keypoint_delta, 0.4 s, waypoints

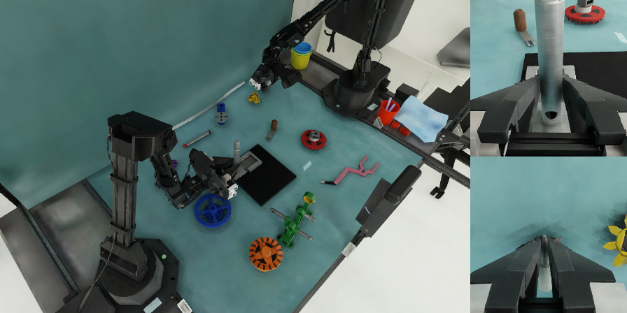R 112 810 934, -11 99 10, -72 -1 -70, 4. L 1 765 547, 75 14 65, 65 2 -76, 17. Camera 824, 0 80 60, 100 0 0

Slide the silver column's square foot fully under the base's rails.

R500500500496499497503499503 L506502503488503512507504489
